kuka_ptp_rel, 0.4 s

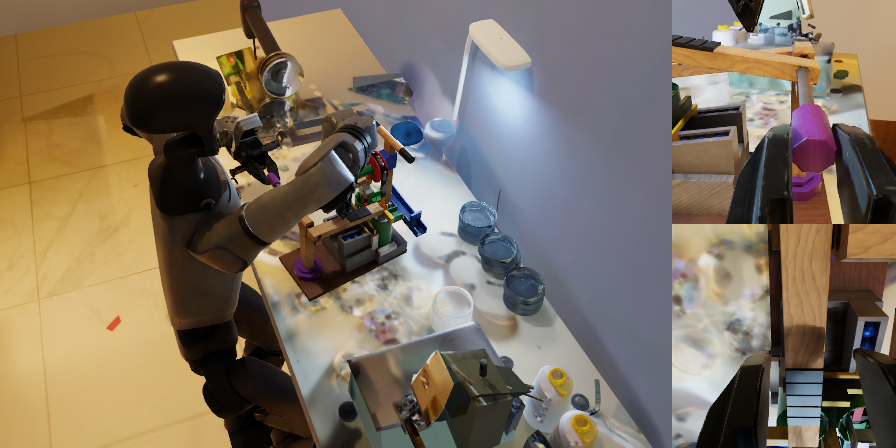R joints -138 -41 116 6 32 -50 67, 220 -27 183, -6 -4 -100, -23 97 -2, 35. L joints 32 70 2 -21 -63 -30 -66, 143 116 150, 20 -98 4, -98 -20 2, 16. Camera -43 -771 1028, 22 63 -75, 94 -33 0

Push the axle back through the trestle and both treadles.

R: PTP_REL {A1 1.40, A2 -0.05, A3 -0.02, A4 -1.42, A5 -3.02, A6 1.48, A7 -2.63}
R: GRIP(36.6)
L: PTP_REL {A1 0.02, A2 -0.02, A3 0.03, A4 -0.05, A5 0.00, A6 -0.09, A7 -0.08}
L: GRIP(0.0)
